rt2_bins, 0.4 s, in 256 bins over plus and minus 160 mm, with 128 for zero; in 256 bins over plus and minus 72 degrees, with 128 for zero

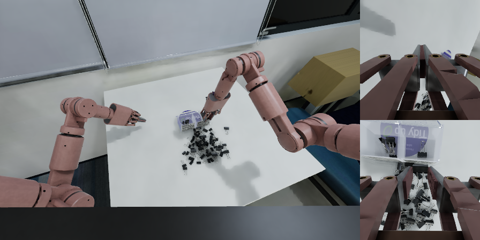R 562 -132 95, 25 9 -96, 36 -93 1, 24. L 570 187 77, 48 -46 -74, 53 -52 67, 0. Base. Camera 59 0 658, 66 0 -75, 0 -100 -1

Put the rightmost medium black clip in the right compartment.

0 141 141 133 130 125 121 201 128 128 128 128 128 128 255 128 128 128
